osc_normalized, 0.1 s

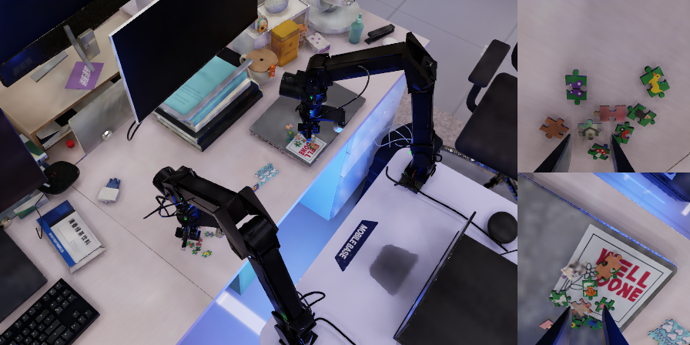R 315 -182 63, 0 0 -100, -52 85 1, 22. L 380 250 23, 0 1 -100, -50 87 1, 29. Camera -120 610 1219, 33 -43 -84, -79 -61 0

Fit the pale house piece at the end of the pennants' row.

[0.000, 0.000, 0.000, 0.000, 0.000, 0.000, 0.49, -0.001, -0.004, -0.012, -0.003, 0.002, 0.005, 0.32]
